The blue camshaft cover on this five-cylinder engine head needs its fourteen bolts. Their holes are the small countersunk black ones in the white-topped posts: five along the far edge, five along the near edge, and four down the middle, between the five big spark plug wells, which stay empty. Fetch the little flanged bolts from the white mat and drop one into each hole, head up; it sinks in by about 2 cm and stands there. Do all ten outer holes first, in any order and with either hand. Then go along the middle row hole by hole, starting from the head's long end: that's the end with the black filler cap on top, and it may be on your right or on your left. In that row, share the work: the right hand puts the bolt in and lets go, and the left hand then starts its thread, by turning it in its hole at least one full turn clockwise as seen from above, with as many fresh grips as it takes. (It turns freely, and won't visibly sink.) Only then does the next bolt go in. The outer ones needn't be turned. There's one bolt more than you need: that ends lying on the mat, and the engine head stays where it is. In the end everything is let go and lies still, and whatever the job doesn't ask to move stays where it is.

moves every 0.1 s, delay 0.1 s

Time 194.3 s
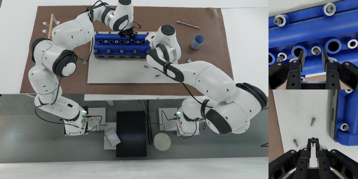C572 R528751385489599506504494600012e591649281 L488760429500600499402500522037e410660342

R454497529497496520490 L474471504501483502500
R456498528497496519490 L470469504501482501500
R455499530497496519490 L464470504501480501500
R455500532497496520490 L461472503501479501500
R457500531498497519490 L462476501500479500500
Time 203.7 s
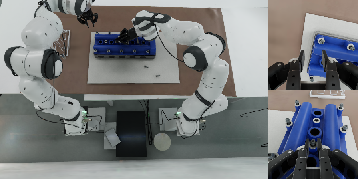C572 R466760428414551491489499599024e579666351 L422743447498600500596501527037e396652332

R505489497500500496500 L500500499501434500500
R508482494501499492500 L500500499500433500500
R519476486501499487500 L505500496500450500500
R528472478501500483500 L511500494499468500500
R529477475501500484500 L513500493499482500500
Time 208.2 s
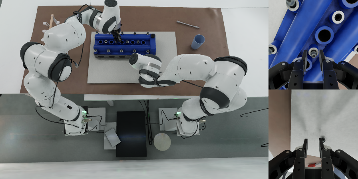C572 R543780368552585506474510596027e584647307 L467763429499600500448499585027e406655334

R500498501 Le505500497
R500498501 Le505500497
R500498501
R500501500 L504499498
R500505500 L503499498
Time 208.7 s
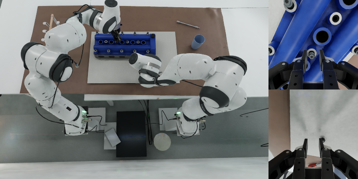C572 R543780368553585505475510596027e583647308 L466763430497600501448498585027e407655334

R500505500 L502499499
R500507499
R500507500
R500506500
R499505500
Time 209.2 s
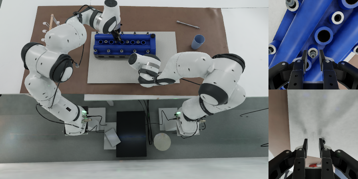C572 R543781368554584505476510597027e583648311 L466763429498600500447499585027e407655334

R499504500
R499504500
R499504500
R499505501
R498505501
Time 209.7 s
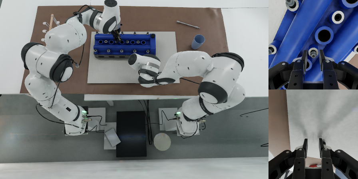C572 R543782368554584504476511597027e582648312 L467763429499600500448499585027e408655334

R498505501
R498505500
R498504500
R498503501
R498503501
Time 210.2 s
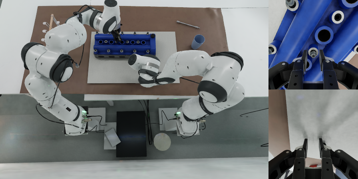C572 R543783368554584504476511597027e582648313 L467763429499600500448499585027e408655334

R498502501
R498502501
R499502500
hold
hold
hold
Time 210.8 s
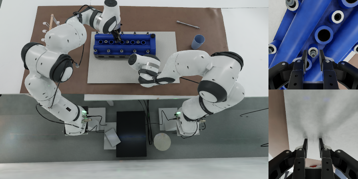C572 R542784368553584504476510597027e582648313 L467762429499600500448499585027e408655334

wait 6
R501496500501499497507 L500500499500500500473
R502490500503499495507 L500500499500500500473
R504480503506499490506 L500500499499512500474
R507470506508499486500 L500500499499524500488
R508473513509499484500 L499500499499545500488
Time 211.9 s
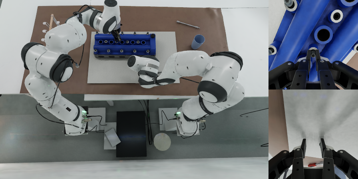C572 R544782369557582509475507596034e582649314 L467762429499600500453499589012e407655334

R508479518509499484500 L499500499499560500488
R506494516508500486500 L499500500499568500490
R502500509504501490500 L499500500500552500490
R500507505503501491500 L499500501500554501490
R498506503502501491500 L499500501500562501490
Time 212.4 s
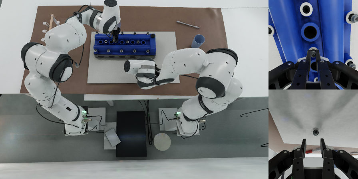C572 R547779374568571519473500596034e580650319 L467762429500600499522501597012e407655334

R498504503503501491500 L499500502501568501490
R497500502502501493500 L498500502501552501490
R497497502501501495500 L498500502502555501490
R498495503501501496500 L499500502502560501490
R499493504501501497500 L499500502502549501490
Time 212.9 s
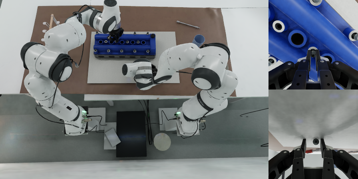C572 R547784373572566520473500596034e577653327 L467762428500600498583501555012e407655334

R499493503501501497500 L499500502502554501490
R500494503500501497500 L500500502503559501490
R500494503500501497500 L500500503503548501490
R500494503500501497500 L500500503503554501490
R500494503500501497500 L501500503503559500490
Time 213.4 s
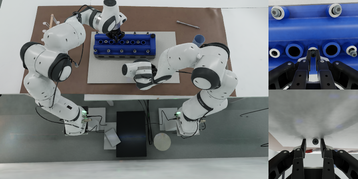C572 R547784374572566521473499596034e577653328 L466762428500600497599500489012e406655335

R499495503 L501500503503549500490
R499496502500501498491 L501500502503554500490
R499498501500500499491 L502500502503559500490
R500499500500500500491 L502500502503548500490
L502500502503553500490
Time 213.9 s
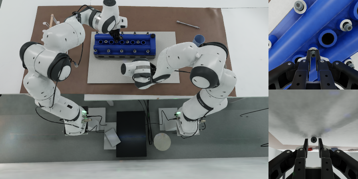C572 R547783374574564520474500597025e576654329 L465762429499600496568498427012e406655335

L503500502503559499490
L503500502503549500490
L503500501503554499490
L503500501503559499490
L503500501503548500490
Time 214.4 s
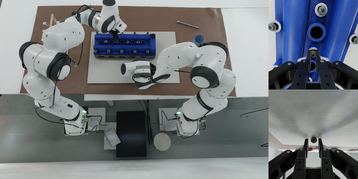C572 R547783374574564520474500597024e576654329 L465762429499600497515497401012e405655335

L503500500503554500490
L503501500503559500490
L503501500503549500490
L503501499502554500490
L503501499502559500490
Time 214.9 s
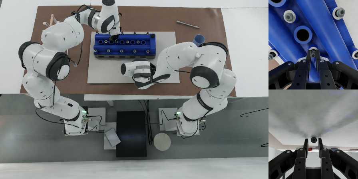C572 R547783374574564520474500597024e576654329 L465762430500600498441498419012e404655335

L503501499502548501490
L502501498502554501490
L502502498502562501490
L502502498501561501490
L501502498501554501490
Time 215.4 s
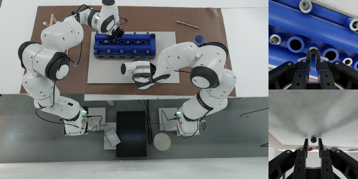C572 R547782375574564520474500597024e576654329 L466762430500600499403500478012e404655335

L501503498501535502490
L501503498501519502490
L500500498501509503525
L500497498501504502525
L500497498500503502525
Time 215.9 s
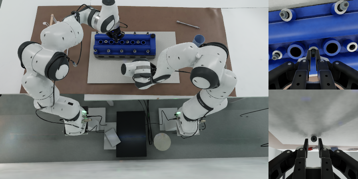C572 R547782374574564520474500597024e576654328 L466762430501600499401501514017e403655335

L498497499501478502515
L496498500501454503500
L496498500501433503500
L496498500501427502500
L496498500501443502500
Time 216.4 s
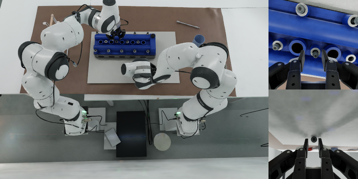C572 R547782374574565520474499596024e576654328 L467761429500600499404500473037e404655335

L497498500501441502500
L498497500502437501500
L499497499502449501500
R500501500 L500497499502445501500
R499502500 L499497500502440501500
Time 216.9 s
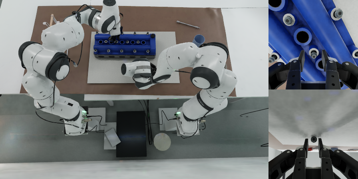C572 R547782375574565520474499597024e576654328 L466762429499600498447498415037e404655335

L499497500502451501500
R499502499 L499497500503445500500
R499503499 L500496500503440500500
R500503499 L500497500503450500500
R500504499 L499500499502469500490
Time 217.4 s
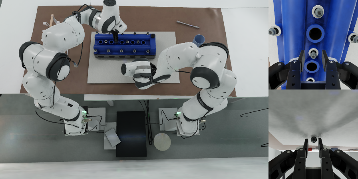C572 R547783375574565520474499597024e576654328 L466762429499600498515498401037e405655335

R499505500 L499503499502485500490
R499504500 L498503499502492500491
R499504500 L499503499502495500500
R499504500 L499503498501496500500
R499504500 L499503498501497500500
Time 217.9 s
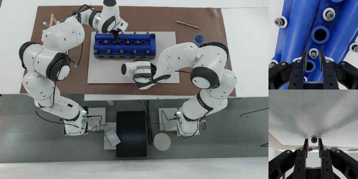C572 R547783374573565520474500596024e576654328 L466762429499600498532499405027e405655335

R499504500 L500502498501497500500
R499504500 L500502498501497500500
R499504500 L500502498501497500500
R499503501
R499503501
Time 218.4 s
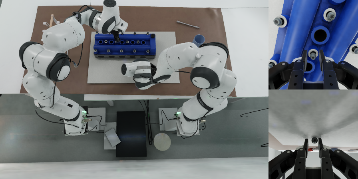C572 R547783374574565520474500596024e576654328 L466763429499600499534499406027e405655335

R499502501 L498498499
R498501502 L498498500
R498501502 L499498500
R498501502 L499498500
R498501502
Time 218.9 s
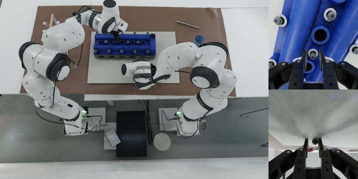C572 R547783374574565520474500597024e576654329 L466763429499600499535499406027e405655334

R498501502
R498501502
R498501501
hold
hold
L500500500500501501473
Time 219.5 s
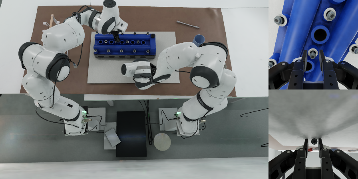C572 R547783374574565520474500596024e576654329 L466762429499600499535500406027e405655334

L500500500500501501473
L500500500500501501474
L499500500500500501488
L499500500500500501488
L499500500500500501488
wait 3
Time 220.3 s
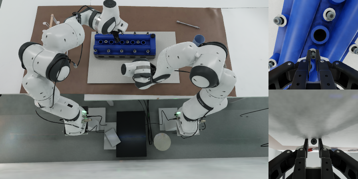C572 R547783375574565520474500597024e576654329 L466762429499600499535500406012e405655334

hold
L500500500500512500490
L500500500500524500490
L500500500499546499490
L499500500499560499490
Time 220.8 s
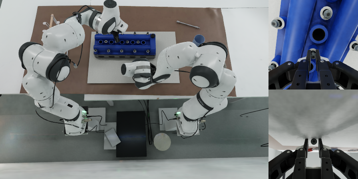C572 R547783375574565520474500597024e576654329 L466762429498600500522500402012e405655334

L499500500499550499490
R500501500500500500475 L499500500498556499490
R500501500500500500475 L499500500498561499490
R500501500500500500476 L499500500498550499490
R500500499500500500488 L499500501498555499490
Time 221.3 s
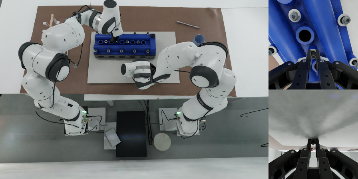C572 R547783375574564520474500597012e576654330 L466762429498600500453499412012e404655334

R500500499500500500488 L500500501498561499490
R500500499500500500488 L500500502499550499490
R500499499 L500500502498555499490
L500500502498563499490
R499489500500501503490 L501501502498562499490
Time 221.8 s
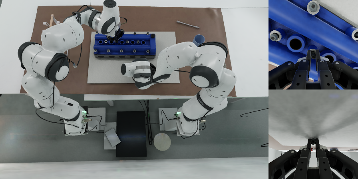C572 R547783375574564520474500597012e576654329 L466762429498600500408498461012e404655334

R498480500500502506490 L501501502498555499490
R492467503500504511490 L501501502498536499490
R489454505500506515490 L501501502498521499490
R490448506500505514490 L501501502498510499490
R487445509501505514490 L501501502498506499525
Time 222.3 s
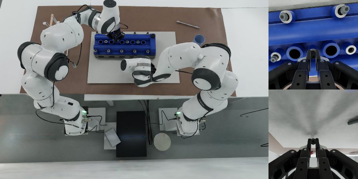C572 R542780377568572517479497598012e578652325 L466762429498600501401498512012e403655334

R483448509501504514490 L501500502498504499525
R482456508501504513490 L501499502498504499525
R478461510500504514490 L502495503499503499515
R474465511499505515490 L503492504
R476469510498504514490 L504491504
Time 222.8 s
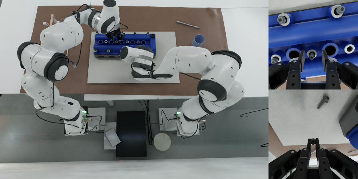C572 R533766382555582516487490599012e582649314 L465761428498600500401498516037e403655335

R473470512498504515490 L502487503500497499500
R470470512499504515490 L500484503500494499500
R471472510499504514490 L498483502500492499500
R469474511499504515490 L490478503500487499500
R465476512498504516490 L483474503500482498500
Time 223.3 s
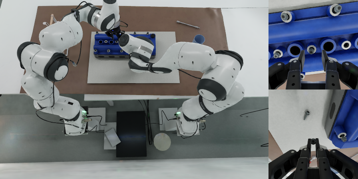C572 R521758390541590514496487599012e582649315 L465757429497600500401497513037e403654334

R467479511498504515490 L480473503501481498500
R465481513498504515490 L475475503501479498500
R461483514498505516490 L472478502500478497500
R463485513498505515490 L474483500500479497500
R461485513498506515490 L472486500500479497500
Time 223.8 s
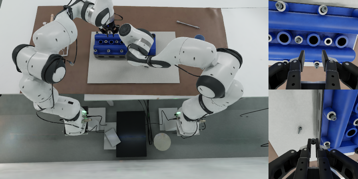C572 R508753397524596513504485599012e582649318 L455749432496600500400496492037e401653331

R459485514498506516490 L470489500500478497500
R461485512498506515490 L472491499500479496500
R460485513499506516490 L470492499500479496500
R458484515499506516490 L468492498500478496500
R461485513499505515490 L471493498500479497500
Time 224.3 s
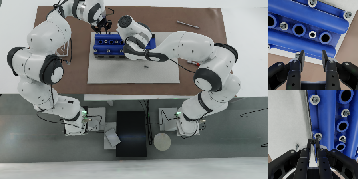C572 R494751405508599513514486598012e581652325 L443746435496600500405496469037e398651328

R459485514499505516490 L470494498500479497500
R457485514499506517490 L470494498501478497500
R460486513499506516490 L472495498501479496500
R459486514499506516490 L471496499501479496500
R456486514499505516490 L469496499501478496500
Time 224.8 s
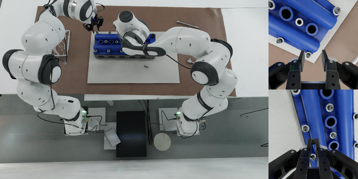C572 R481750412492599515522488597012e579654332 L431744437495600499414495450037e396650326

R458486513499505515490 L472497499501479496500
R456487513499505516490 L471497500501479496500
R454488515499505517490 L470497500501478496500
R458488514499505516490 L473498500501479496500
R458489515499505516490 L473498500501479496500
